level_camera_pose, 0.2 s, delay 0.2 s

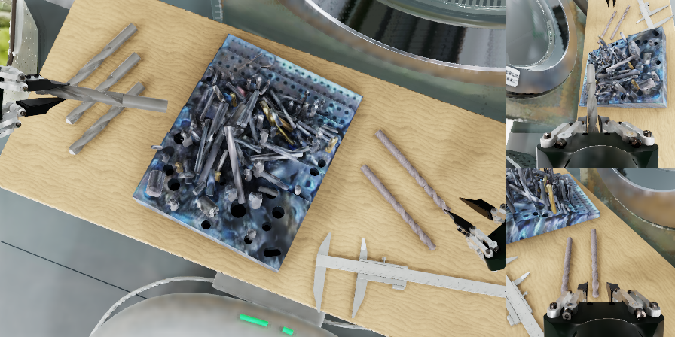R 294 923 143, -44 71 55, 78 0 63, 27. L -219 702 242, 61 71 35, -21 57 -79, 16. Camera 1221, 0 98 21, 100 0 0
R573731286456571555578500563027 L445676311561571535479557421016

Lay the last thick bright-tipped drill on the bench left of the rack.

R573731286455571555578500563027 L444682310560571538525528407000
